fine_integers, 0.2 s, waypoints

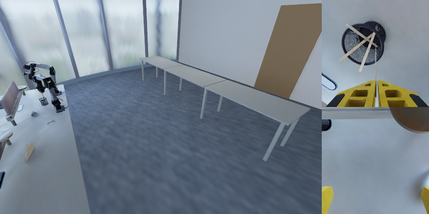R 267 -354 302, 46 1 -89, 0 -100 -1, 94. L 142 74 206, 11 -14 -98, -64 75 -18, 1. Camera -226 2663 1129, -47 -73 -51, -84 54 0
26671,-35385,30228,-30431,-24,-7399,9400,14163,7424,20552,-10681,28852,-2598,60

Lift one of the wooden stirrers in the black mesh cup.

26684,-35387,30246,-30428,-23,-7413,9400,14897,6716,17552,-10517,29217,-1791,0
